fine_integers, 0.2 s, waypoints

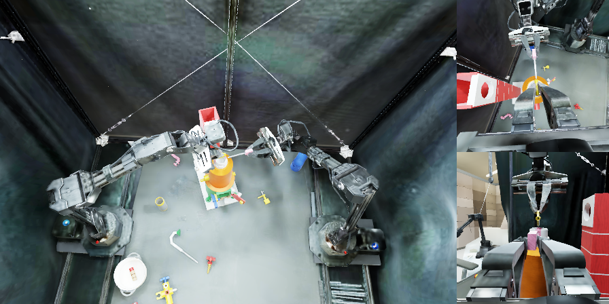R 242 -88 329, -42 85 32, 90 44 1, 9. L 205 16 380, 23 -67 -71, -94 -33 0, 3. Camera -207 7 1226, 44 -2 -90, 4 -100 4
24172,-8788,32948,-6863,-11147,-9687,882,20530,1565,38046,20800,-14804,8622,332

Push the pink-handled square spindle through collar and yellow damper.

24170,-8787,32948,-6849,-11149,-9684,0,20597,1595,37547,20788,-14806,8625,0
